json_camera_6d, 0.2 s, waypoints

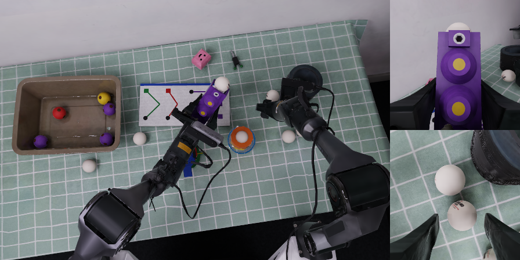R 250 -57 1000, 5 -2 100, 98 17 -4, 56. L 37 -72 899, 49 -82 28, 84 53 9, 49. Camera 1002, 0 -23 -97
{"right": {"position": [0.250, -0.057, 1.000], "rotation": [0.168, -0.985, -0.031, 0.985, 0.169, -0.041], "gripper": 0.056}, "left": {"position": [0.037, -0.072, 0.899], "rotation": [0.224, -0.194, -0.955, 0.842, 0.532, 0.090], "gripper": 0.049}}

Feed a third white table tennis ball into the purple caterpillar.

{"right": {"position": [0.250, -0.058, 1.008], "rotation": [0.169, -0.985, -0.033, 0.985, 0.170, -0.040], "gripper": 0.056}, "left": {"position": [0.037, -0.072, 0.899], "rotation": [0.223, -0.193, -0.956, 0.842, 0.532, 0.089], "gripper": 0.038}}
